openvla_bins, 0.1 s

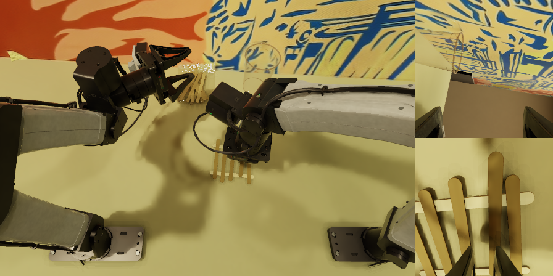R 84 48 595, -5 41 91, 98 21 -4, 17. L -46 -161 521, 85 -45 27, -5 -58 -82, 64. Camera 587, 1 -43 -90

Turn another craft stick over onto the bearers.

128 128 128 128 128 128 43 128 128 128 128 128 128 165
